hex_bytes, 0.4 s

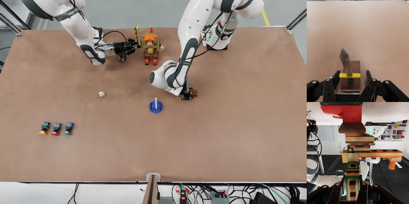R -118 776 701, 98 -21 -2, 3 2 100, 31. L 253 916 387, 79 61 -4, -4 -1 -100, 61. Camera 928, -2 94 33, 100 2 0

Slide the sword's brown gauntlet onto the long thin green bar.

800800800800800800FFF7FF8058138008008005CD
